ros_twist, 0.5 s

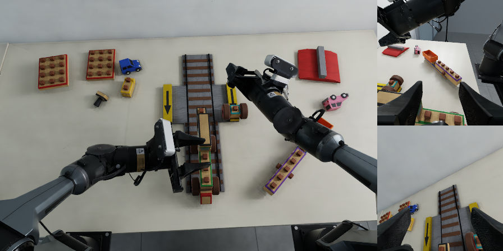R 407 -121 226, 87 27 -41, -2 -82 -57, 88. L 200 -1 208, 15 -96 -25, -99 -15 0, 55. Camera -25 34 827, 43 -1 -90, -3 -100 0

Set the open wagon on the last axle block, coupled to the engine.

right_twist: {linear: {x: -0.027, y: -0.106, z: -0.047}, angular: {x: -0.15, y: 0.02, z: -0.40}}
right_gripper: {position: 0.089}
left_twist: {linear: {x: 0.000, y: 0.000, z: 0.000}, angular: {x: 0.00, y: 0.00, z: 0.00}}
left_gripper: {position: 0.056}
